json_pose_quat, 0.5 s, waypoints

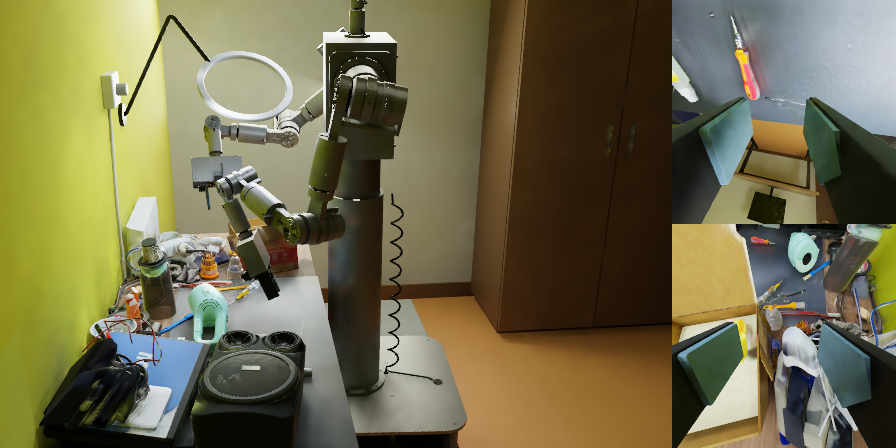R 411 -146 201, -12 68 -72, 98 18 0, 59. L 237 279 108, -40 18 -90, 1 -98 -20, 39. Base. Camera 133 1916 883, -3 -94 -34, -100 3 0
{"right": {"position": [0.411, -0.146, 0.201], "rotation": [0.286, -0.593, -0.714, -0.241], "gripper": 0.059}, "left": {"position": [0.237, 0.279, 0.108], "rotation": [0.097, -0.974, -0.024, 0.204], "gripper": 0.039}, "base": [0.000, 0.000, 0.000]}

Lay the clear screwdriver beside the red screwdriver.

{"right": {"rotation": [0.285, -0.593, -0.713, -0.241], "gripper": 0.060}, "left": {"rotation": [0.098, -0.974, -0.024, 0.204], "gripper": 0.040}, "base": [0.000, -0.024, -0.012]}
